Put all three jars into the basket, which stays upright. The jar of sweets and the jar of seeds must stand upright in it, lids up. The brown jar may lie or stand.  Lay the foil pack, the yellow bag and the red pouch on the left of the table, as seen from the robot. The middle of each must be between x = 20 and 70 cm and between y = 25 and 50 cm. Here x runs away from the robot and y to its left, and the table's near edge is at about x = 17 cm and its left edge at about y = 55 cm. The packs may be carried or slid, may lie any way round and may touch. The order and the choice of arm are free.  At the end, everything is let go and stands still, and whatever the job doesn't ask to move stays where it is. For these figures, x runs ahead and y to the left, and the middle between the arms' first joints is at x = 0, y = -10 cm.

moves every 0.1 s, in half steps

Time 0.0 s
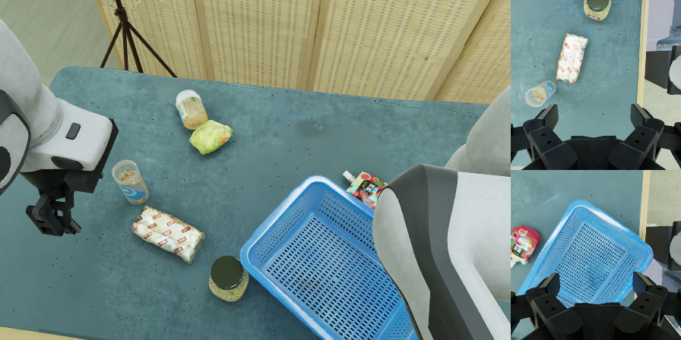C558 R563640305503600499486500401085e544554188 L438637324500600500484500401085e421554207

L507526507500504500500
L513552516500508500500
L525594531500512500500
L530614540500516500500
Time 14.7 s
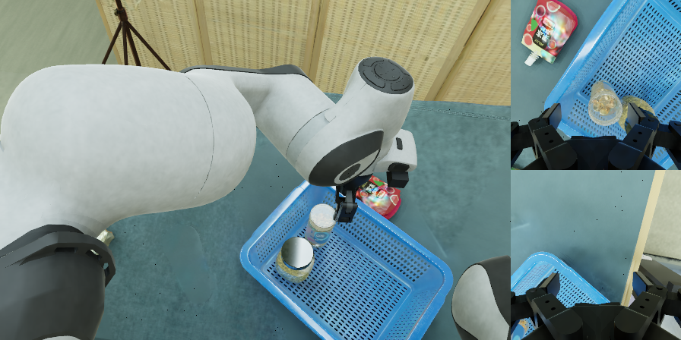C558 R594671287500600500505500400085e542551196 L544674345500600500487500401079e457563279

L595506567498554502507
L604506574498558502505
L602512574498558500500
L584540560498546500500
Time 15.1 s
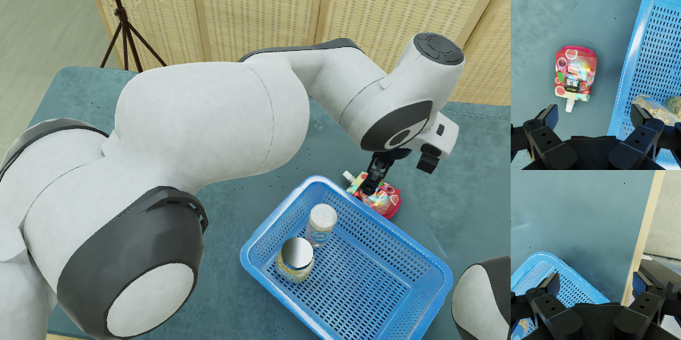C558 R594671287500600500505500400085e542551196 L564677360500600500447500415085e469581292

L564560549498536502500
L538588527498522502500
L521602517500510500500
L505586507
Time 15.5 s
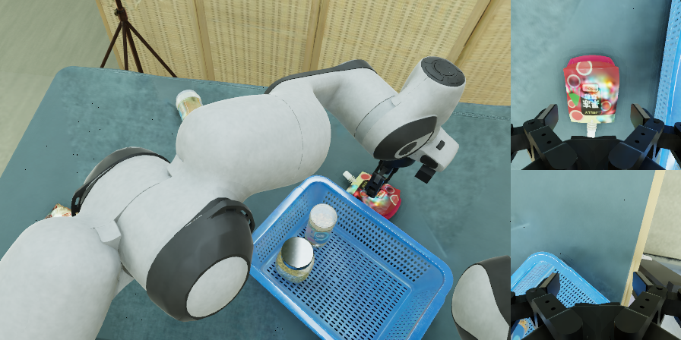C558 R594671287500600500505500400085e542551196 L572697365499600500436499423085e478598298

L503558504
L500518500
L502500502
hold
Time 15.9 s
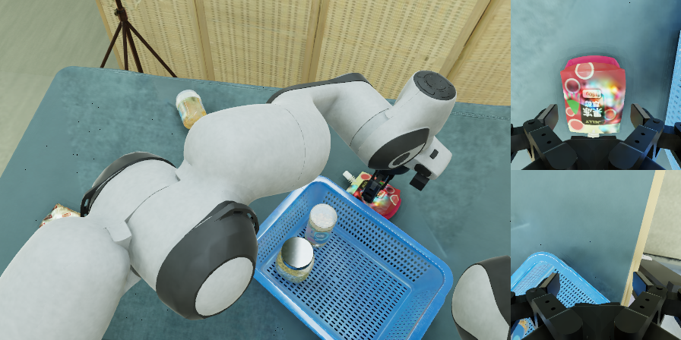C558 R594671287500600500505500400085e542551196 L572701365499600500435500424085e479602299

hold
hold
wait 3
L502520502498498500500
L505538503
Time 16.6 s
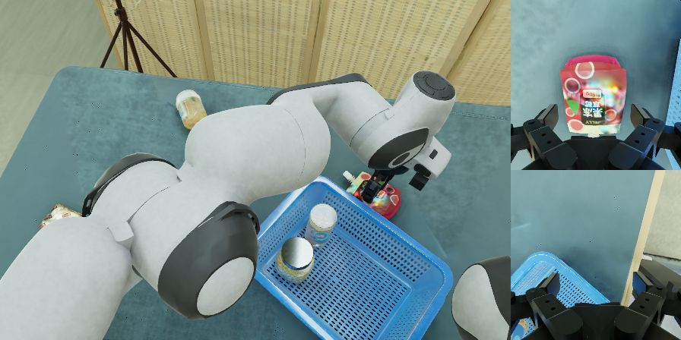C558 R594671287500600500505500400085e542551196 L572704365499600499436499423085e479603299

L505548503
L504540501
L502530500
L500532502
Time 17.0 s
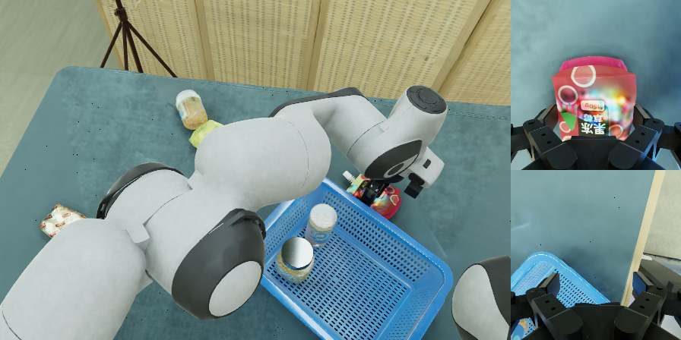C558 R594671287500600500505500400085e542551196 L572712365499600499436498423085e481609300

L502522502502500498460
L502508502502500498460
L500494500502500500460
L498496498500500500460
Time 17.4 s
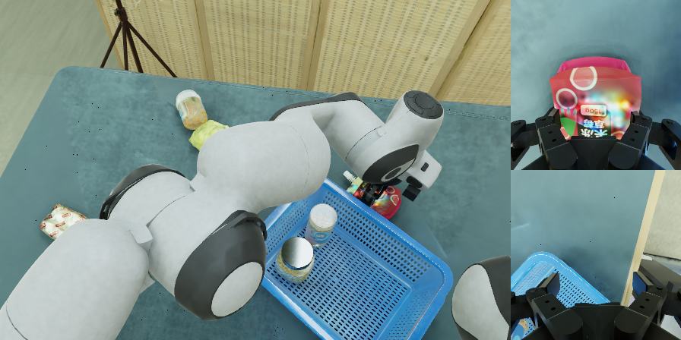C558 R594671287500600500505500400085e542551196 L572714365500600500436499423068e481610300

L498490500500498500460
L498482500500498500460
L500464500500500500460
L500454498
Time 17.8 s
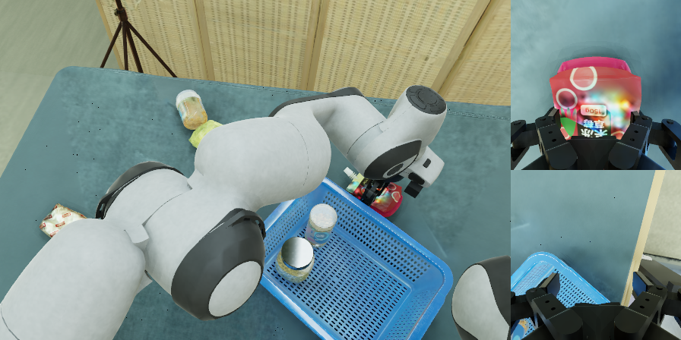C558 R594671287500600500505500400085e542551196 L572709366500600500437500423068e480608300

L499470496
L497492496
L500506498
hold
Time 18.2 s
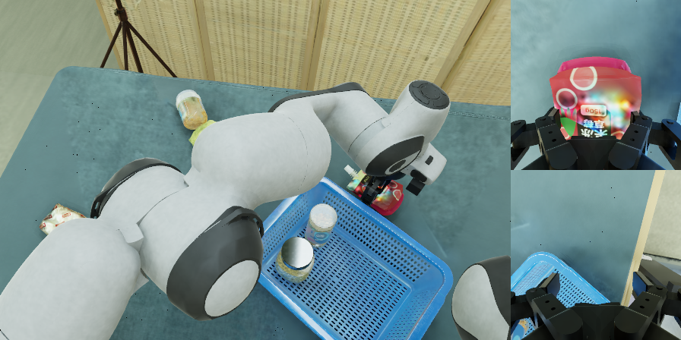C558 R594671287500600500505500400085e542551196 L572708365499600500436499423068e480606300

L502496500
hold
hold
hold
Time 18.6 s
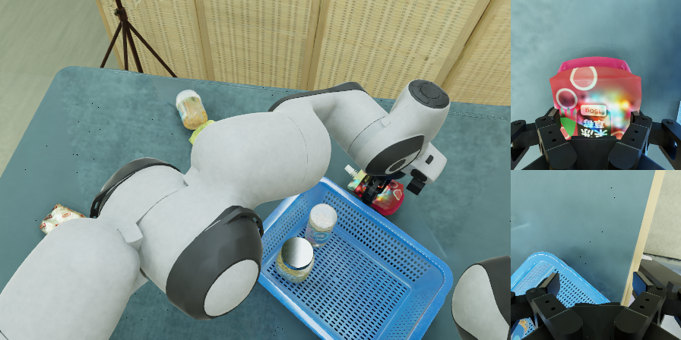C558 R594671287500600500505500400085e542551196 L572707365500600500436499423068e480605300

hold
hold
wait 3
L500468500
L500438500
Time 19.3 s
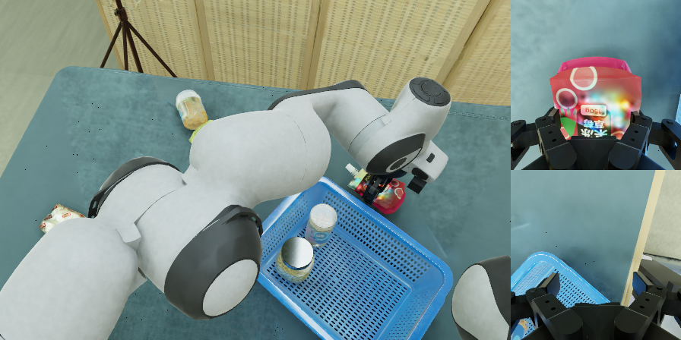C558 R594671287500600500505500400085e542551196 L573704366500600500436500423068e479603299

L488392500
L476374500
L432394504
L398424505
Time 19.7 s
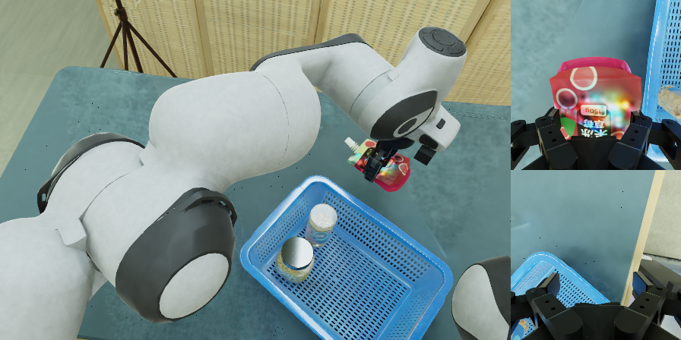C558 R594671287500600500505500400085e542551196 L567681366500600500436500423068e474589296

L365476506
L363498506
L365516502500502500490
L367518504
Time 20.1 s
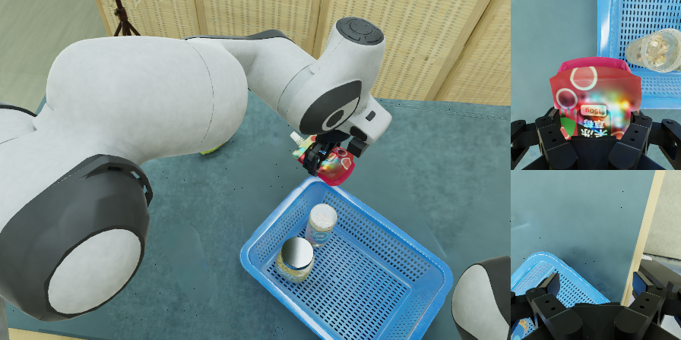C558 R594671287500600500505500400085e542551196 L534679369499600499436499423068e456570292

L367520504
L365524506500502498490
L367526506
L369526505
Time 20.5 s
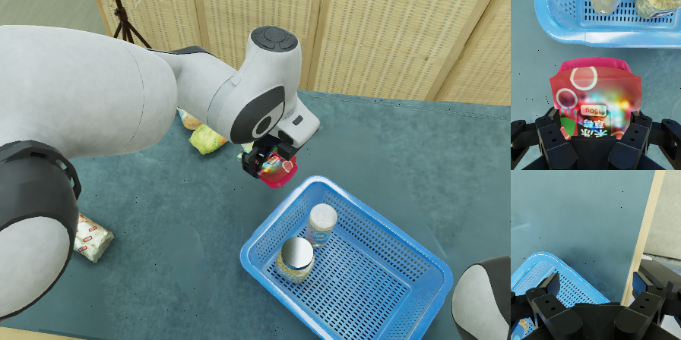C558 R594671287500600500505500400085e542551196 L505684370499600499436499424068e444563288

L369526505
L369528503502502500490
L369528505
L369528505
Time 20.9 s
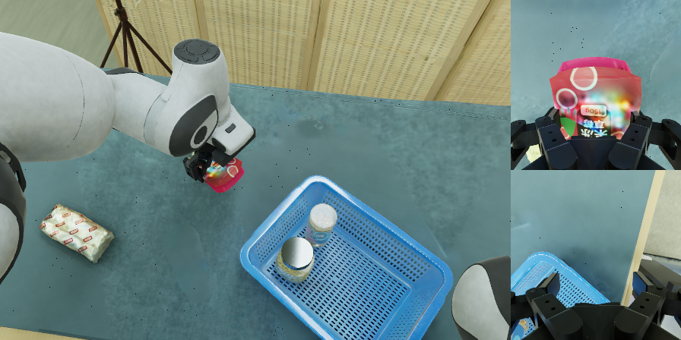C558 R594671287500600500505500400085e542551196 L480690371499600499435499424068e437559285

L370526507500502498490
L370526509
L372528509
L372528509502502500490
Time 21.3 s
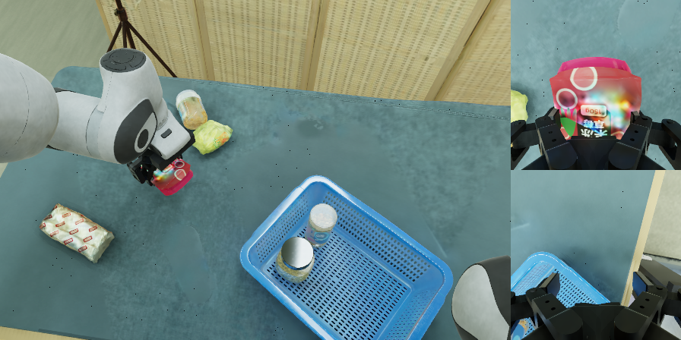C558 R594671287500600500505500400085e542551196 L447696372500600499434499424068e428559285

L372528509
L370530509
L370534511500502500490
L373538513
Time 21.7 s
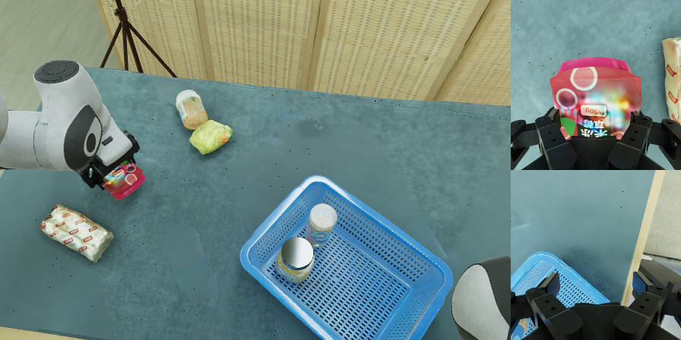C558 R594671287500600500505500400085e542551196 L419703373500600500434499425068e420561289

L401546513
L429554511
L473544508
L495528507
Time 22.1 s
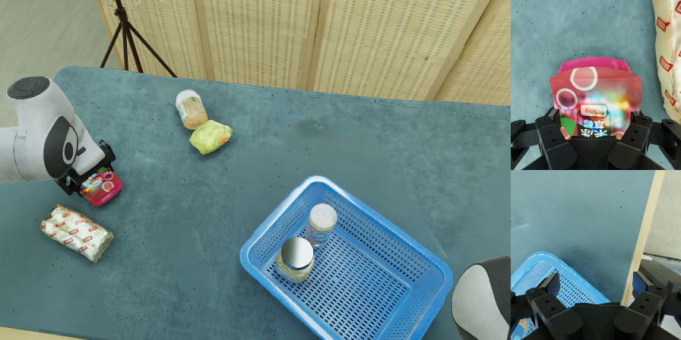C558 R594671287500600500505500400085e542551196 L406712374500600500434500425068e414567295

L503506506
hold
hold
hold
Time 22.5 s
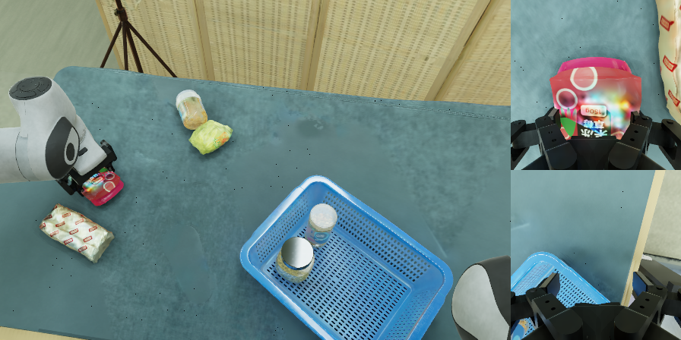C558 R594671287500600500505500400085e542551196 L406713375500600500434500425068e414567295

hold
hold
hold
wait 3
L500500500500502500517
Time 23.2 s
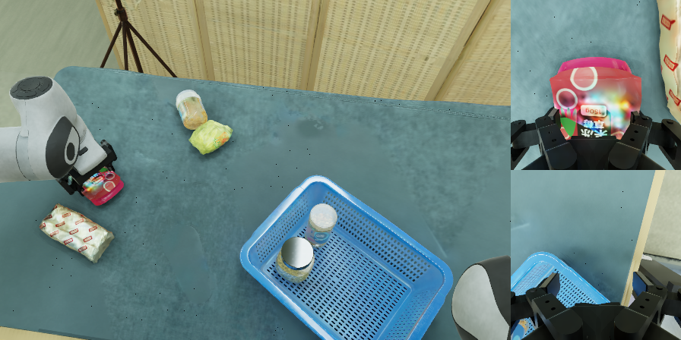C558 R594671287500600500505500400085e542551196 L406713375500600500433500425068e414567295

L500498500500502500517
L500472500500500500517
L500444500500500500511
L518410511500504498500
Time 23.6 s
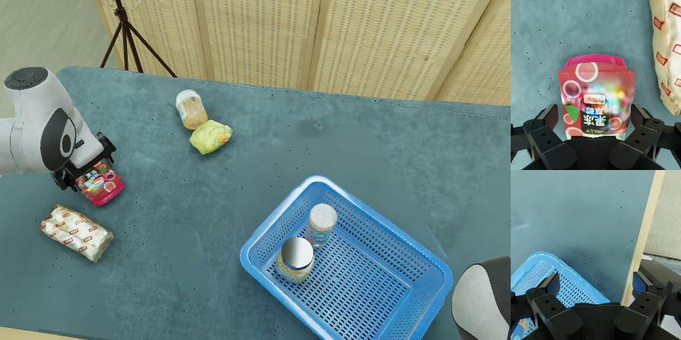C558 R594671287500600500505500400085e542551196 L406708376499600500433499425085e415565293

L536400523498510498500
L568432553498516498500
L588466576498520498500
L600494588500522498500
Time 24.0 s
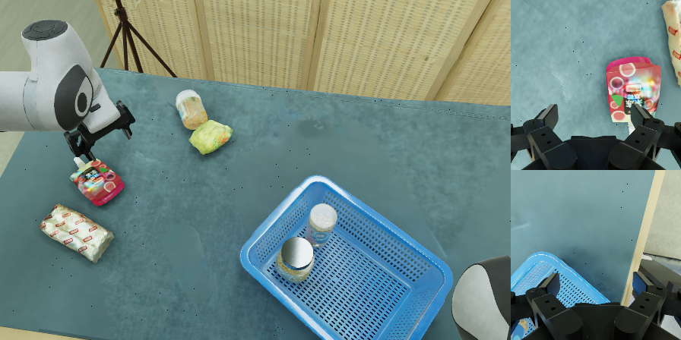C558 R594671287500600500505500400085e542551196 L422692388500600500424500435085e420562290

L592494589500522500500
L588484590500522502500
L592484589498524500500
L594490591498524500500
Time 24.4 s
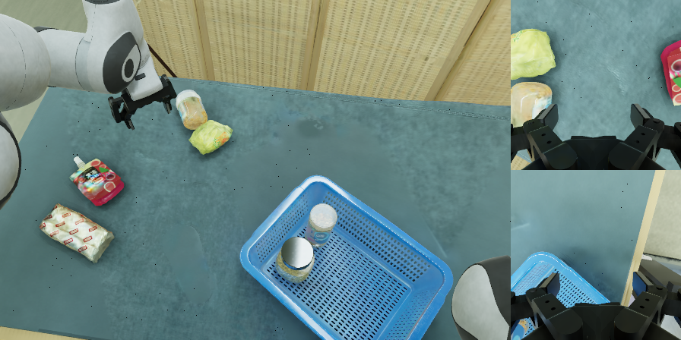C558 R594671287500600500505500400085e542551196 L442689407500600500414500449085e425572302

L590492592498522500500
L585500584500520500500
L580508577498520498500
L543528546498512500500
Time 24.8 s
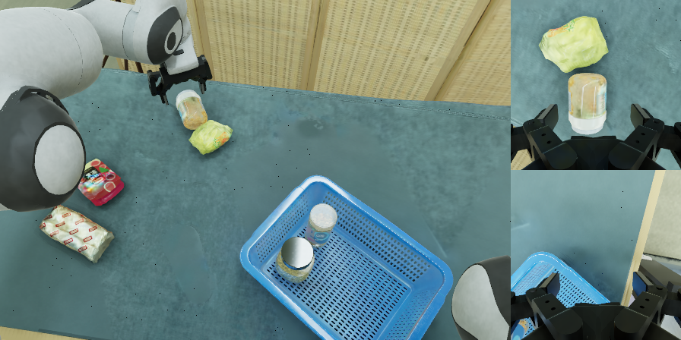C558 R594671287500600500505500400085e542551196 L458689422500600500408500462085e431586312

L514540524
L499526504
L500506502
L502494500
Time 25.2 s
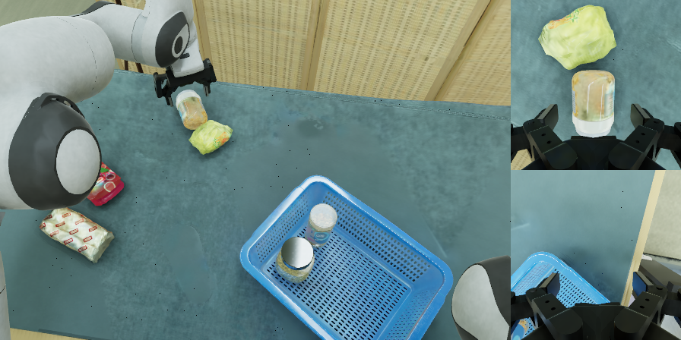C558 R594671287500600500505500400085e542551196 L460694425499600499407499463085e432592315

hold
hold
hold
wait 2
L499522508
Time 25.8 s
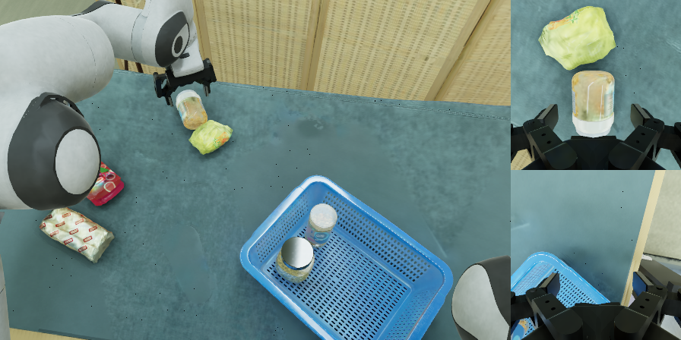C558 R594671287500600500505500400085e542551196 L460694424499600499407499463085e432593316

L498544514
L498566514
L499568508
L500550502
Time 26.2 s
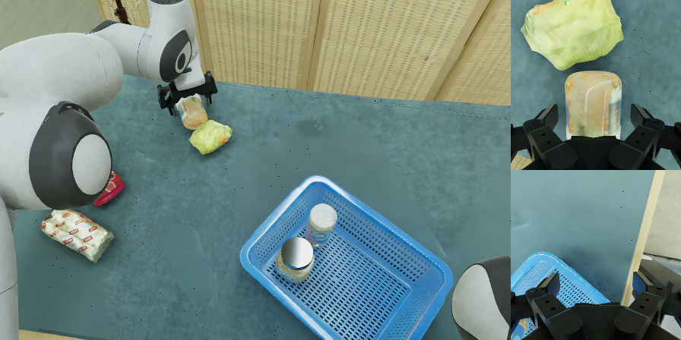C558 R594671287500600500505500400085e542551196 L460707426500600499407499463085e433599318

L500536502
L499518504502502500460
L501508504502502500460
L500498502500500500460
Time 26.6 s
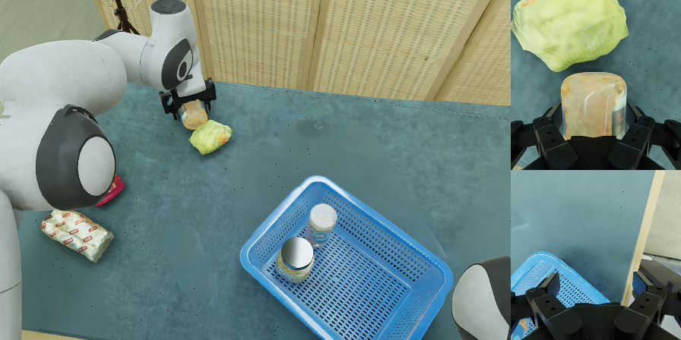C558 R594671287500600500505500400085e542551196 L460711426500600500407500464068e433602319

L498498500498500500460
L498490500498500500460
L500482502500500500460
L502466500500500500460
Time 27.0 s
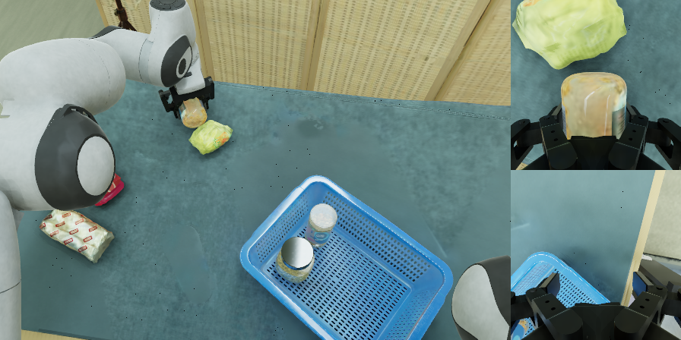C558 R594671287500600500505500400085e542551196 L460708427500600500407500464063e433601319

L501456496
L499470496
L500492498
L502508498
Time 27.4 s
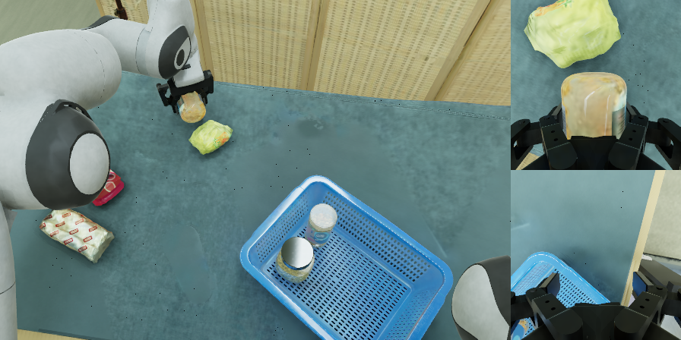C558 R594671287500600500505500400085e542551196 L460704426499600499407499464063e433598318

hold
L500496502
hold
hold
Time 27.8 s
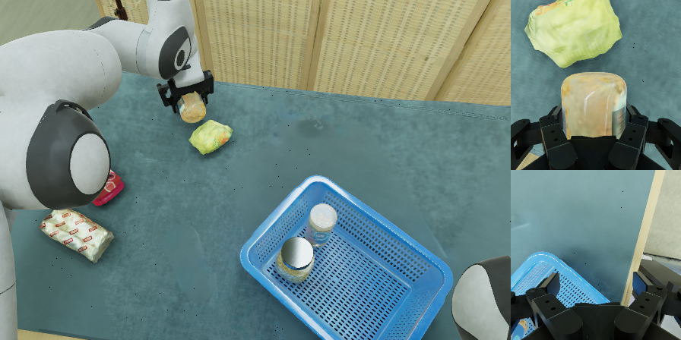C558 R594671287500600500505500400085e542551196 L460704426500600500407500464063e432597318

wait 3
L502472500
L502444498
L522416470500492500490
L542414443500486500490
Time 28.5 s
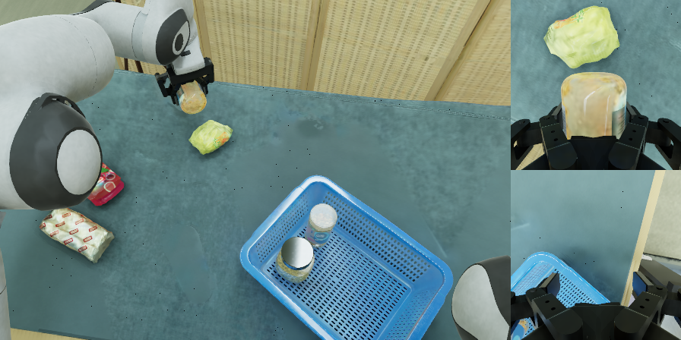C558 R594671287500600500505500400085e542551196 L463691423500600499408500460063e433590314

L570444413500480502490
L581470403500474500490
L584488397500474500490
L580486397502474500490
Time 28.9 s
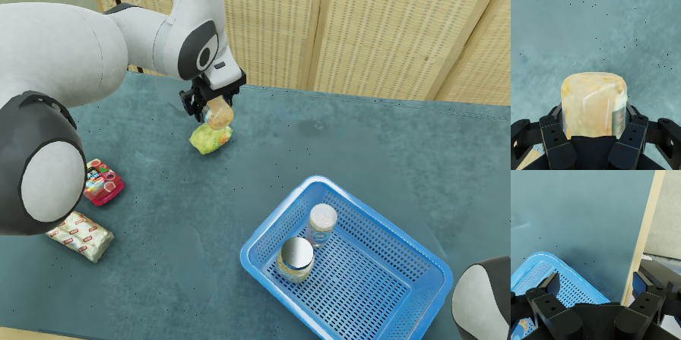C558 R594671287500600500505500400085e542551196 L480684403500600498417499444063e438574302

L580478397502474502490
L582480397502474500490
L580484399502474500490
L578484401502474500490
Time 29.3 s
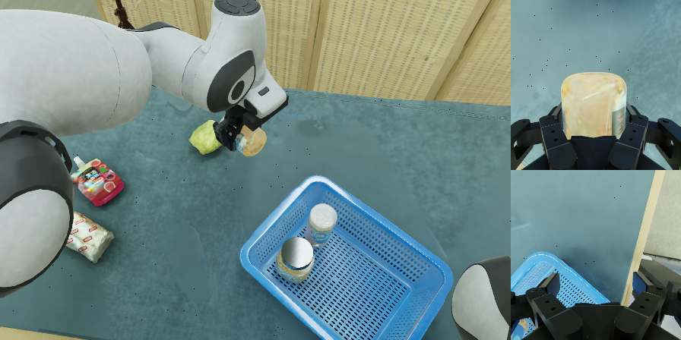C558 R594671287500600500505500400085e542551196 L498679381500600499429499429063e443564290

L580484399502474500490
L584482399502474500490
L580484399500474500490
L580484401500472500490
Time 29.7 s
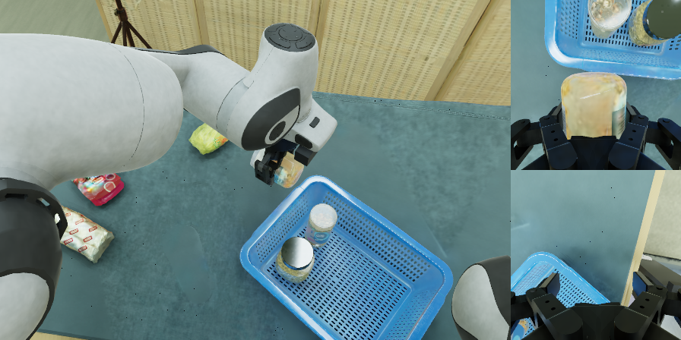C558 R594671287500600500505500400085e542551196 L516675359500600499445499417063e447558279

L581482403500472500490
L580482399502474502490
L580482399502474502490
L580482401502474500490
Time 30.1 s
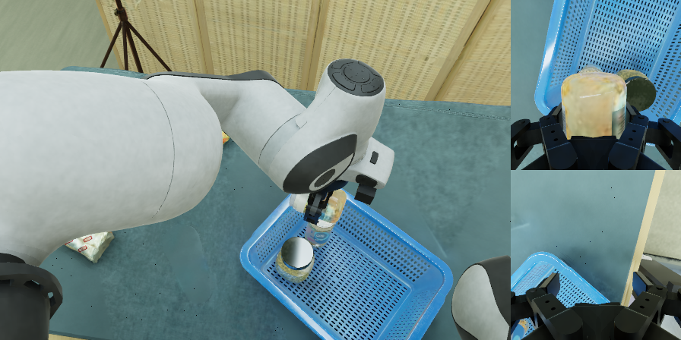C558 R594671287500600500505500400085e542551196 L534671337500600499463499407063e451556271

L579484405500474500490
L577484408500474500490
L557500437500482502490
L539514464500490502490
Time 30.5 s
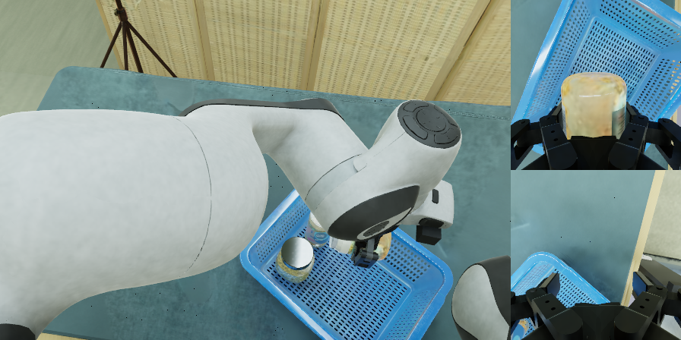C558 R594671287500600500505500400085e542551196 L548669320500600499476499403063e454555267

L512568498500494500490
L507606505
L501634504
L503634504
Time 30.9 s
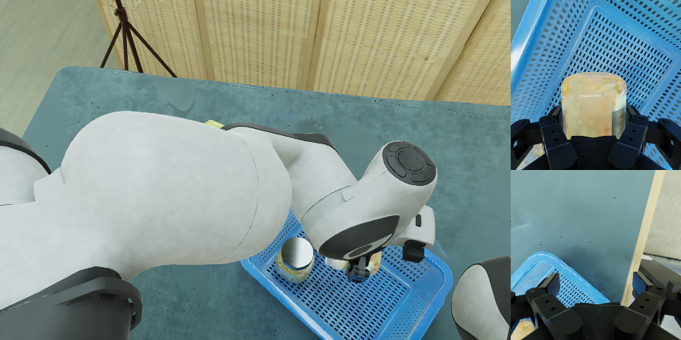C558 R594671287500600500505500400085e542551196 L549692320500600498479498402063e462563276

L505608505
L505590503
L505550503
L503526504
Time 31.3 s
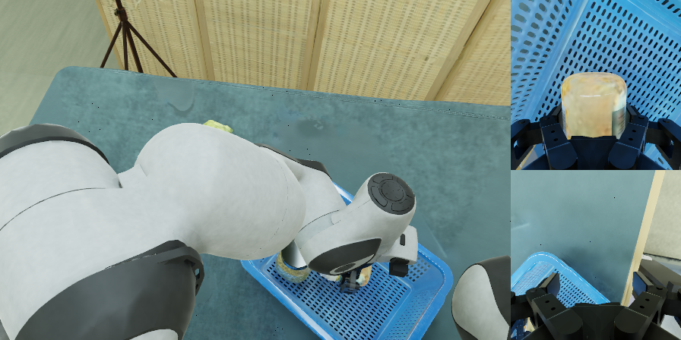C558 R594671287500600500505500400085e542551196 L549708320500600498479498402063e469570282

L503504504
hold
hold
hold
hold
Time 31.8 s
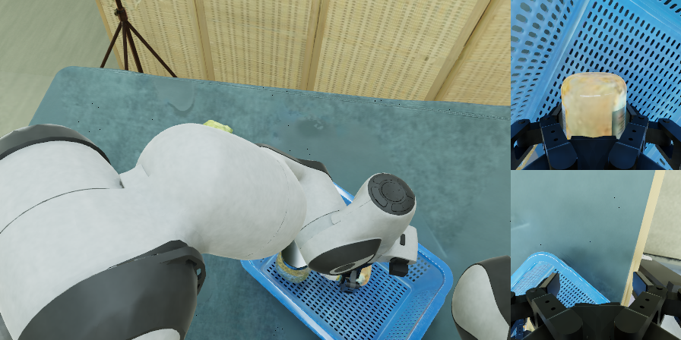C558 R594671287500600500505500400085e542551196 L549708320500600499479499402063e469571282

hold
hold
hold
hold
L500500500500500500522
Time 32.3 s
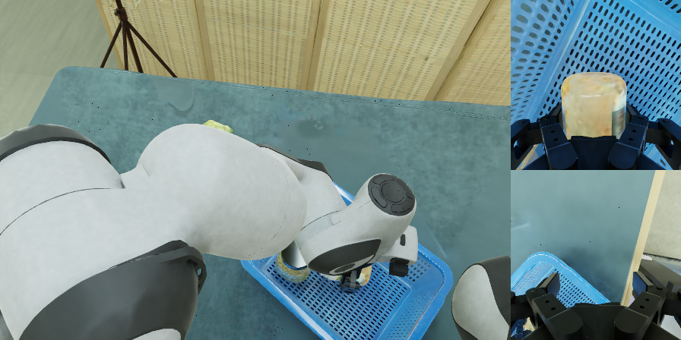C558 R594671287500600500505500400085e542551196 L550709320500600499479499402063e469571282

L500500500500500500522
L500470500500500500522
L500440500500500502515
L496392499500500502507
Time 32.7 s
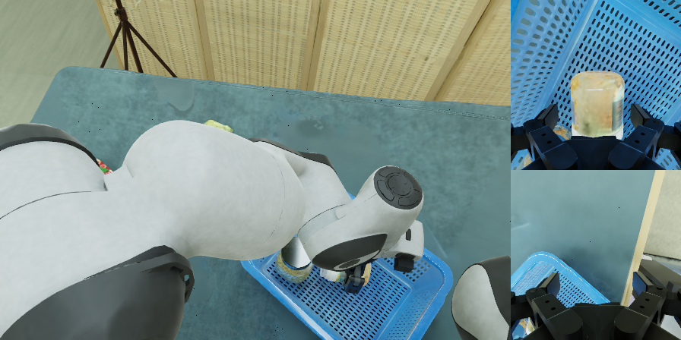C558 R594671287500600500505500400085e542551196 L550700321500600500479500402085e466567279

L491368497
L484376504498498500500
L481396509
L459444538496488501500
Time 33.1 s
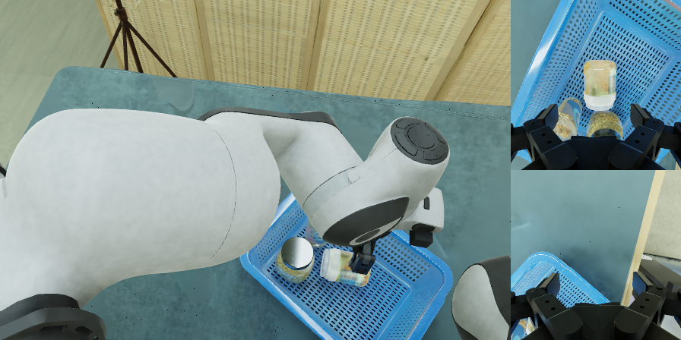C558 R594671287500600500505500400085e542551196 L548676324500600501482501402085e457558271

L437472564496478501500
L413498592498472500500
L411506594498470498500
L411510592500468498500
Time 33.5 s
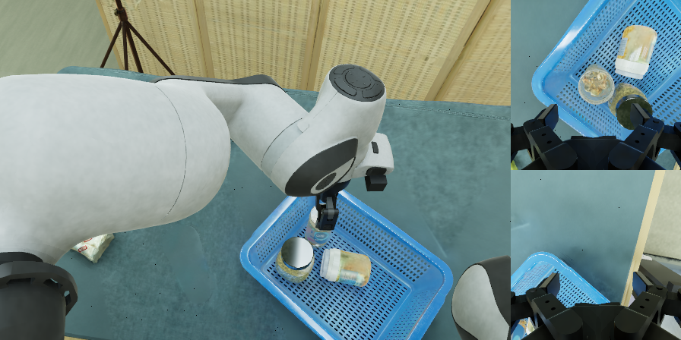C558 R594671287500600500505500400085e542551196 L530674343499600500504500400085e451557273

L411516592500468500500
L413520594500470500500
L415522596498470498500
L415522597498468498500
